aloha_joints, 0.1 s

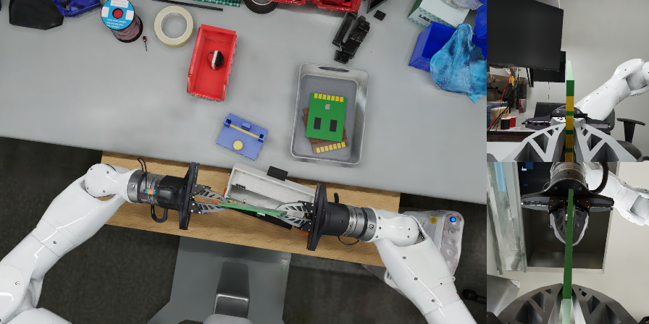R joints 11 -24 -42 -97 -74 40 -70, 368 -66 214, 0 97 26, -100 0 0, 4. L joints 9 -21 16 -96 -100 -31 -69, 368 49 227, 0 -96 27, -100 0 1, 4. Camera 419 25 1004, 6 1 -100, 15 -99 0
[0.159, -0.370, 0.280, -1.683, -1.749, -0.541, -1.202, 0.06, 0.186, -0.417, -0.737, -1.690, -1.287, 0.705, -1.218, 0.06]

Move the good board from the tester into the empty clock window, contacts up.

[0.156, -0.371, 0.280, -1.685, -1.746, -0.541, -1.200, 0.00, 0.181, -0.424, -0.734, -1.681, -1.279, 0.705, -1.230, 0.36]
